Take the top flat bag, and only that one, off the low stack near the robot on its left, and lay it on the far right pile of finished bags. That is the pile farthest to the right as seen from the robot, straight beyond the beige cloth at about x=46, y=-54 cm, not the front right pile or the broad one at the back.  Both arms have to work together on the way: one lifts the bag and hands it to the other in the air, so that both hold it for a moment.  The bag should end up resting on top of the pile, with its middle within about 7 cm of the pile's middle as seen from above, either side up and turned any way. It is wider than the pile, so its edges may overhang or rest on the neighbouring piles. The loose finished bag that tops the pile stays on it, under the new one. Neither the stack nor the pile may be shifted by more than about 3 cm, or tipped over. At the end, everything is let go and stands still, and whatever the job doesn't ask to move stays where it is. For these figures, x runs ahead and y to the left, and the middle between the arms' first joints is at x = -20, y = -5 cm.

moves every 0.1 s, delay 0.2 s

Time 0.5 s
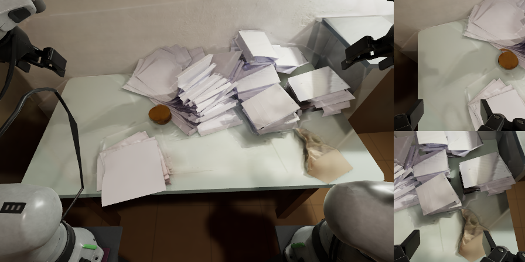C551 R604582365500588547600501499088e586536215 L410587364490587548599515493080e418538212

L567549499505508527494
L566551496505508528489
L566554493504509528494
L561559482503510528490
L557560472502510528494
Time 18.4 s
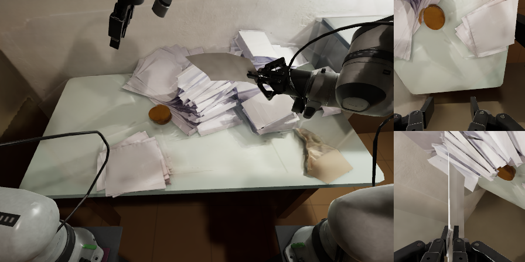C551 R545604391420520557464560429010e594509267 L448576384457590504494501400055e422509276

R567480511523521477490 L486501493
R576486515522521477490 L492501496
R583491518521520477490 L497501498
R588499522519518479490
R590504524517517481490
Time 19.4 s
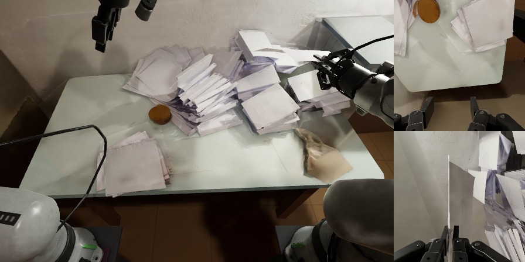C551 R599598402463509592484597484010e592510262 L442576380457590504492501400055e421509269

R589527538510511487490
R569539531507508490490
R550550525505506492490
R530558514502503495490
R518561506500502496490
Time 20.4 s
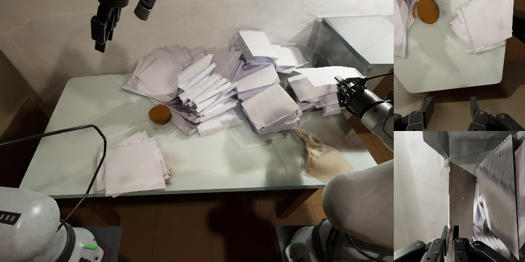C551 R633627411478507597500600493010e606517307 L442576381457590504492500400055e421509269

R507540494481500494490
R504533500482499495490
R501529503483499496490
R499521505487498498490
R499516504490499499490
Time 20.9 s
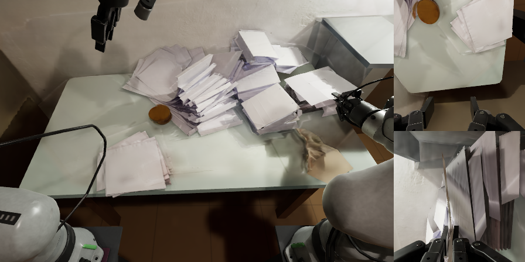C551 R636642407481527594506596474010e606518310 L442576381457590504492500400055e421509269

R500511503493499500490
R501508502495500501490
R501506502496500501490
R500505503496500501490
R500504503496499501490
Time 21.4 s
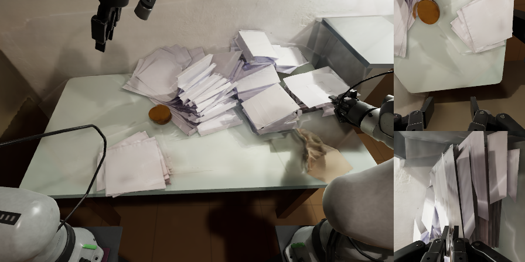C551 R636646407481535592509594466010e605518311 L442576381457590504491501400055e421509269

R500504503497499501490
R500502503
R500502502
hold
hold
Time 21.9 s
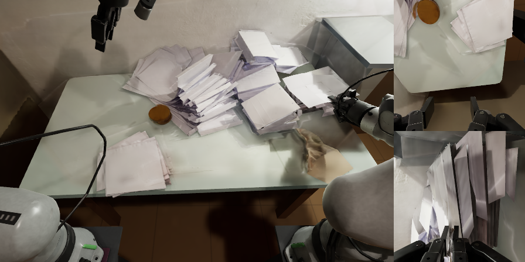C551 R635647408480537591509593464010e605518311 L442576381457590504492501400055e421509269

R502500499
R502500499
R502499499
hold
hold
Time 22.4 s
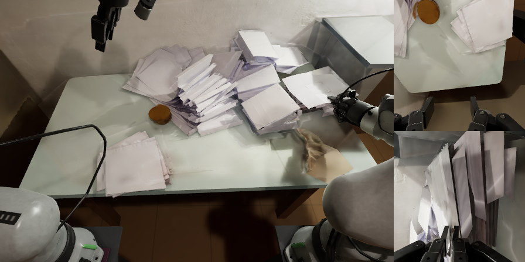C551 R636648408480538590508593463010e605518312 L442576381457590504492501400055e421509269

hold
hold
R499499500500500500540
R499499500500500500540
R499499500500500500540
R499499500500500500540
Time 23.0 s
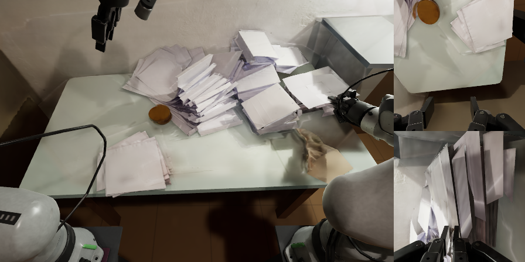C551 R636648408480538590508593463015e605518312 L442576381457590504492500400055e421509269

R500499500500500500540
R500499500500500500540
R500499500500500500540
R500499500500500500535
R500499500500500500526
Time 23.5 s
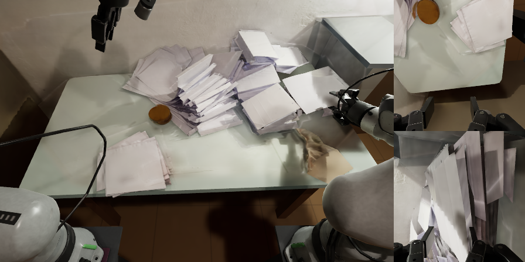C551 R636648408480538590508593463057e605518312 L442576381457590504492500400055e421509269

R500499500500500500518
R500499500500500500509
hold
hold
hold
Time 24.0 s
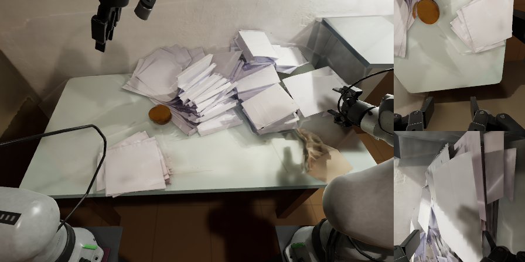C551 R636648408480538590508593463088e605518312 L442576381457590504492500400055e421509269

hold
hold
hold
hold
hold
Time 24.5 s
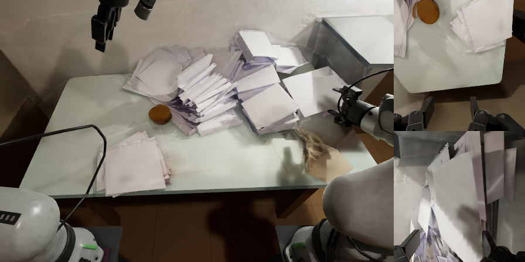C551 R636648408480538590508593463088e605518311 L442576381457590504492500400055e421509269

R501499492
R503498484
R507496469
R510493456
R511479448
R510466446503502501500
R508450448504502501500
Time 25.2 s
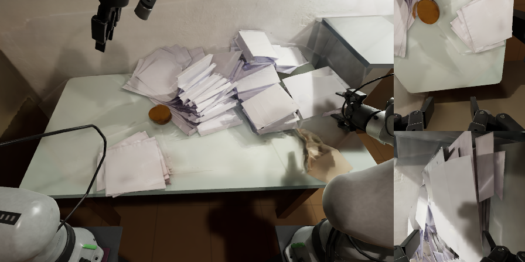C551 R638648401479540589509592461088e605517307 L442576381457590504492500400055e421509269

R506440450504502501500
R503444458503502501500
R500449466503502501500
R496466477
R494481486
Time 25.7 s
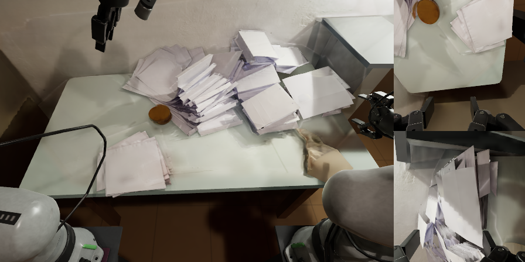C551 R643634384479539590509592462088e603510286 L442576381457590504492500400055e421509269

R494493492
R495500495
R497503496
R499502497
R501501498
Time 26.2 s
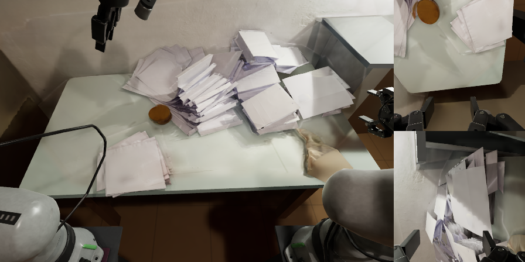C551 R642627380480537591508593464088e599509274 L442576381457590504492500400055e421509269

hold
hold
hold
hold
hold
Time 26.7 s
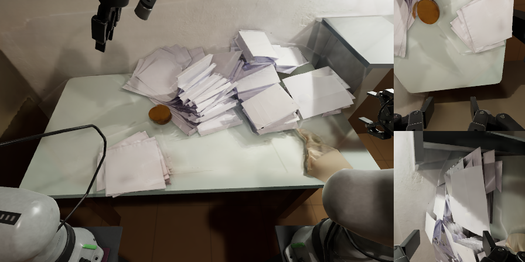C551 R642628379480537591507593463088e599509273 L442576381457590504492500400055e421509269

hold
hold
hold
hold
hold
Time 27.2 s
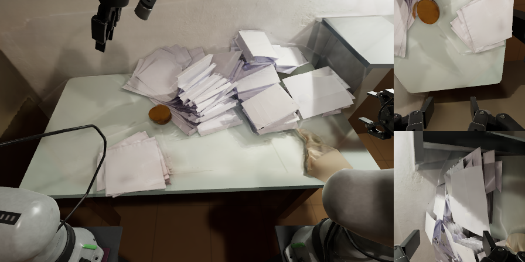C551 R642628379480537591507593463088e599509273 L442576381457590504492500400055e421509269

hold
hold
hold
hold
hold
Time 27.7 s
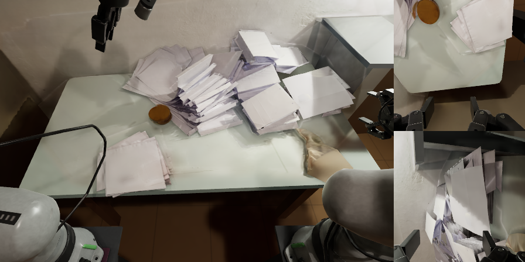C551 R642627379480537591507593463088e599509273 L442576381457590504492500400055e421509269

done
